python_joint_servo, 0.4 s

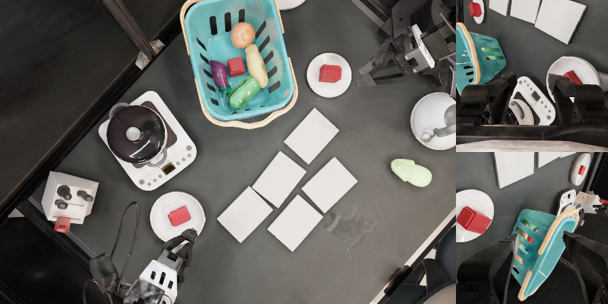R joints -6 -52 73 -29 20 -71, 65 -224 151, 23 75 -62, -7 65 76, 59. L joints 33 -40 63 -28 29 -55, 100 213 150, 12 -67 -73, -27 68 -68, 50. Camera 153 60 781, 0 -2 -100, -74 -67 1
right.servo_j([-0.099, -0.904, 1.268, -0.506, 0.355, -1.242])
right.gripper.move(0.059)
left.servo_j([0.567, -0.703, 1.103, -0.486, 0.507, -0.967])
left.gripper.move(0.050)

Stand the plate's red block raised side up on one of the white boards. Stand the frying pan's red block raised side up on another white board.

right.servo_j([-0.053, -0.663, 1.194, -0.683, 0.550, -1.570])
right.gripper.move(0.058)
left.servo_j([0.801, -0.409, 0.981, -0.632, 0.721, -1.214])
